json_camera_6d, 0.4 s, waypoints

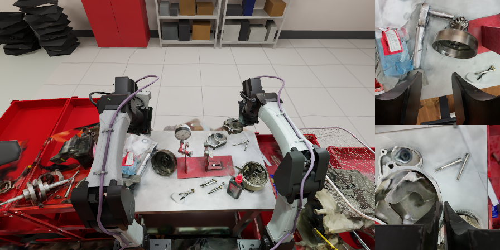R 251 -7 836, 8 13 99, 99 8 -9, 5. L -168 28 719, 13 18 98, 99 8 -15, 37. Camera 829, 0 -65 -76
{"right": {"position": [0.251, -0.007, 0.836], "rotation": [0.093, -0.988, 0.119, 0.992, 0.082, -0.095], "gripper": 0.005}, "left": {"position": [-0.168, 0.028, 0.719], "rotation": [0.104, -0.980, 0.167, 0.986, 0.080, -0.145], "gripper": 0.037}}

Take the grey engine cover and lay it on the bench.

{"right": {"position": [0.097, -0.043, 0.916], "rotation": [-0.021, -1.000, -0.007, 1.000, -0.021, 0.017], "gripper": 0.000}, "left": {"position": [-0.094, -0.034, 0.862], "rotation": [0.177, -0.983, -0.048, 0.900, 0.181, -0.395], "gripper": 0.028}}
